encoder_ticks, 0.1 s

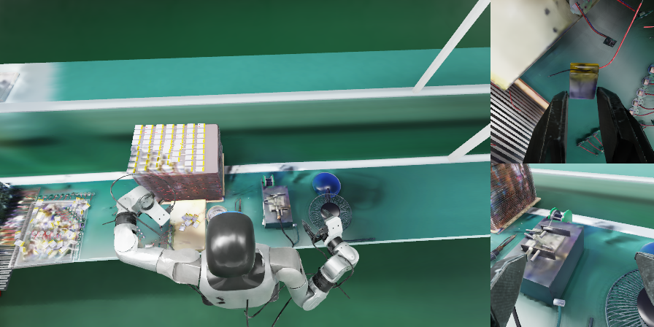R joints 17 -16 -71 -39 21 48 83, 164 -281 181, 89 38 -27, 38 -92 -5, 82. L joints -53 85 -51 27 4 -52 -80, 241 307 85, -3 -3 -100, -74 67 0, 19. Camera -121 -16 1073, 50 -3 -86, -6 -100 0
2240,1871,1239,1604,2290,2590,2992,82,1446,3016,1465,2350,2097,1454,1135,19

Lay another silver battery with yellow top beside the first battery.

2240,1871,1239,1604,2290,2590,2992,82,1526,3072,1458,2352,2040,1632,1191,6
